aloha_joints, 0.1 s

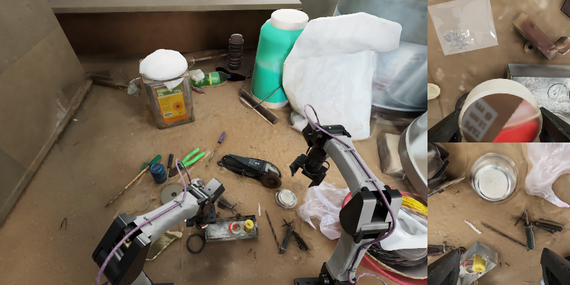R joints 2 110 107 -91 -5 48, 340 -282 201, -8 8 -99, -71 -70 0, 65. L joints -42 96 65 -55 -4 -47, 234 115 94, 10 1 -99, 9 -100 0, 58. Camera -61 72 916, 64 -2 -77, -3 -100 -1
[-0.741, 1.680, 1.128, -0.954, -0.077, -0.827, 0.65, 0.043, 1.925, 1.862, -1.588, -0.084, 0.831, 0.73]

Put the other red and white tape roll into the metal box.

[-0.840, 1.735, 1.211, -0.979, -0.094, -0.918, 0.58, 0.043, 1.925, 1.862, -1.588, -0.084, 0.831, 0.72]
